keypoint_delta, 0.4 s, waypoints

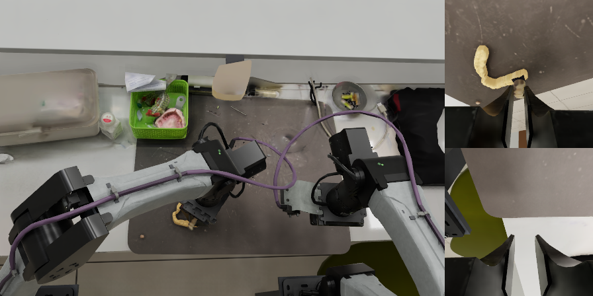R 325 765 171, 0 100 -1, 2 1 100, 25. L 25 813 166, 0 100 -1, 84 0 -54, 13. Camera 853, 9 92 37, 100 -10 0

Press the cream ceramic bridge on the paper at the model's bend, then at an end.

R500500500500500496500500505 L499504500489499505511500491
